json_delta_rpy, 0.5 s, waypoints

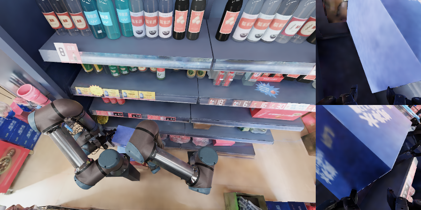R 236 185 -480, 86 51 0, -35 58 73, 53. L 316 412 -477, 73 -58 -37, -13 42 -90, 53. Camera -196 -11 729, 55 1 -83, -2 -100 -2

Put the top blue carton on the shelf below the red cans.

{"right": {"position": {"x": 35.1, "y": 4.2, "z": 10.0}, "rotation": {"roll": 1.4, "pitch": -0.5, "yaw": -0.1}, "grip": 0.60}, "left": {"position": {"x": 22.0, "y": -0.5, "z": 8.0}, "rotation": {"roll": -1.6, "pitch": -0.5, "yaw": 0.7}}}
